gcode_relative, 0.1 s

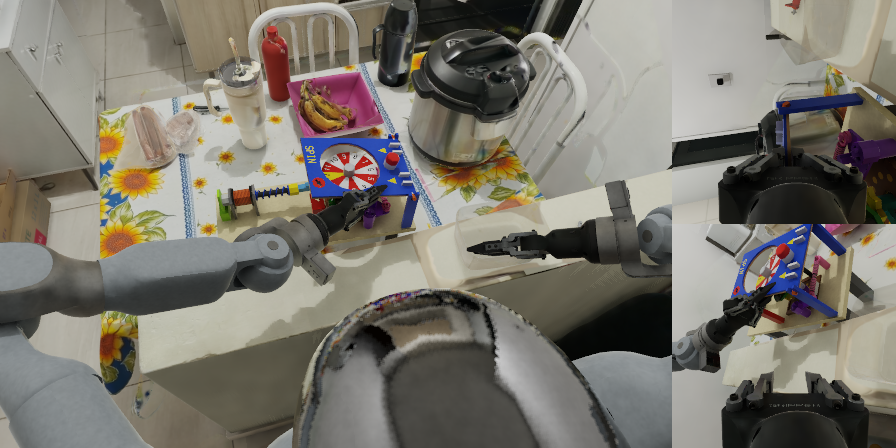R 314 -291 314, 40 76 -52, 17 -61 -77, 38. L 495 -175 296, 45 -87 -19, 1 22 -98, 8. Camera 4 48 1019, 51 -13 -85, -25 -97 0

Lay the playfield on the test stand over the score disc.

T2 G91 G1 X-0.1 Y0.1 Z-3.5 A-3.6 B0.1 C0.0 S0.0
